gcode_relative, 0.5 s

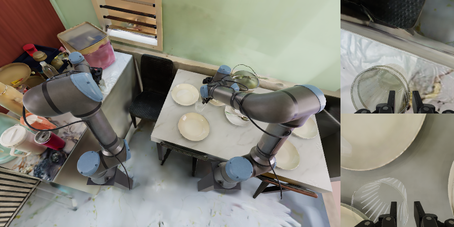R 520 -290 81, -8 19 -98, 40 -89 -20, 25. L 597 540 142, 21 1 -98, -98 -7 -21, 25. Camera -174 -13 1019, 52 -1 -85, 3 -100 3

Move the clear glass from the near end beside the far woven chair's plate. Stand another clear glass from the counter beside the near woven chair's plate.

T1 G91 G1 X-0.7 Y-0.2 Z-1.5 A0.0 B0.0 C0.0 S0.0
T2 G91 G1 X0.5 Y0.2 Z-1.4 A0.0 B0.0 C0.0 S0.5
